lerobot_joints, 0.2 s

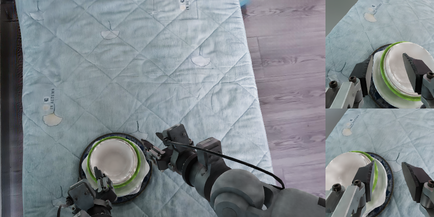R joints -37 51 -33 105 72 -20 32, 486 21 132, 61 45 -66, 40 -89 -24, 39. L joints 68 -58 13 -118 -59 1 -68, 418 167 132, 74 16 -65, 40 -89 24, 39. Camera 153 34 1208, 35 -4 -94, -12 -99 0
{"right_j1.pos": -36.7, "right_j2.pos": 51.4, "right_j3.pos": -33.3, "right_j4.pos": 105.4, "right_j5.pos": 72.4, "right_j6.pos": -20.3, "right_j7.pos": 32.4, "right_grip.pos": 39, "left_j1.pos": 68.4, "left_j2.pos": -58.3, "left_j3.pos": 13.2, "left_j4.pos": -118.3, "left_j5.pos": -58.8, "left_j6.pos": 0.5, "left_j7.pos": -67.9, "left_grip.pos": 39}

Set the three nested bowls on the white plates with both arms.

{"right_j1.pos": -37.1, "right_j2.pos": 48.6, "right_j3.pos": -31.1, "right_j4.pos": 108.0, "right_j5.pos": 73.8, "right_j6.pos": -21.5, "right_j7.pos": 31.6, "right_grip.pos": 40, "left_j1.pos": 70.1, "left_j2.pos": -57.7, "left_j3.pos": 11.7, "left_j4.pos": -121.9, "left_j5.pos": -58.6, "left_j6.pos": 2.3, "left_j7.pos": -69.0, "left_grip.pos": 40}
